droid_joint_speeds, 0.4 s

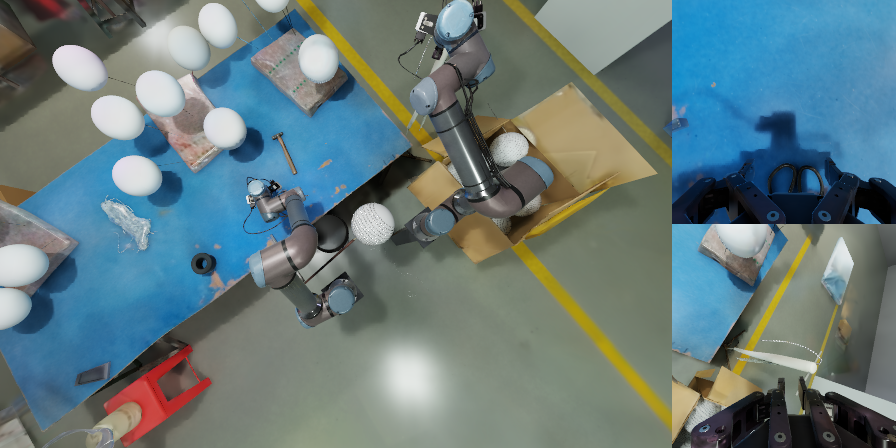R joints -89 -87 -64 -97 58 145, 505 -544 698, 31 -53 -79, 39 -68 62, 21. L joints 78 -55 102 -140 -87 102, 636 296 58, 4 4 -100, 92 -39 2, 88. Camera 134 157 1486, 12 -5 -99, -61 -79 -4

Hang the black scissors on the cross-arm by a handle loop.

[0.00, 0.00, 0.00, 0.00, 0.00, 0.00, 0.77, 0.44, 0.05, -0.18, 0.05, 0.11, 0.25, 0.01]
